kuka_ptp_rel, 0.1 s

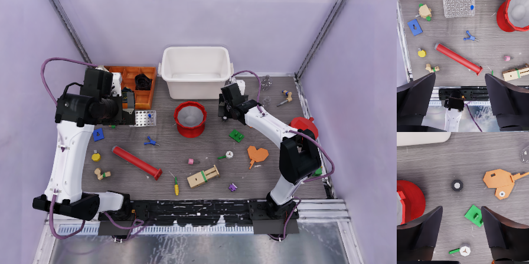R joints 27 98 74 -27 22 23, 407 -148 134, 70 -6 -71, -7 -100 1, 69. L joints -12 75 103 -84 -7 -10, 245 269 325, 57 0 -82, 0 -100 0, 86. Camera -171 7 968, 49 -1 -87, -1 -100 0

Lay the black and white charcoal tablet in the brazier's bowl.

R: PTP_REL {A1 0.43, A2 2.16, A3 -1.58, A4 2.17, A5 -0.26, A6 -0.38}
R: GRIP(68.0)
